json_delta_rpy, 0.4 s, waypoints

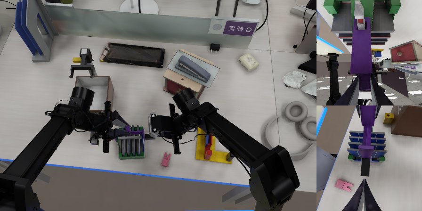R 316 -3 86, -4 62 -78, 100 6 0, 0. L 313 101 144, 2 -78 -63, 100 4 -1, 20. Camera 1 0 953, 44 0 -90, -1 -100 -1

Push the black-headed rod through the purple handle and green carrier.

{"right": {"position": {"x": -5.7, "y": -52.6, "z": 24.8}, "rotation": {"roll": 0.0, "pitch": 0.1, "yaw": -0.2}}, "left": {"position": {"x": -0.2, "y": 2.7, "z": -1.6}, "rotation": {"roll": 0.4, "pitch": 0.6, "yaw": 0.1}, "grip": 0.00}}
